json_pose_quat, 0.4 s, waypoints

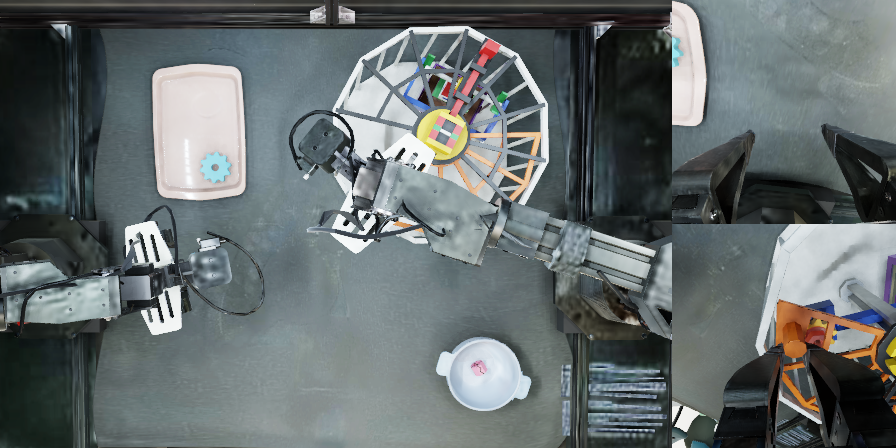R 125 -68 183, -2 -3 -100, 78 -63 1, 12. L 21 238 94, 2 -10 -99, -97 -23 0, 60. Camera 113 0 897, -3 -1 -100, 0 -100 1
{"right": {"position": [0.125, -0.068, 0.183], "rotation": [0.011, 0.901, 0.433, -0.014], "gripper": 0.012}, "left": {"position": [0.021, 0.238, 0.094], "rotation": [0.032, 0.784, -0.619, 0.039], "gripper": 0.060}}

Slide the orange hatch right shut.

{"right": {"position": [0.165, -0.031, 0.187], "rotation": [0.005, 0.954, 0.300, -0.007]}, "left": {"position": [0.021, 0.237, 0.094], "rotation": [0.032, 0.784, -0.618, 0.040]}}
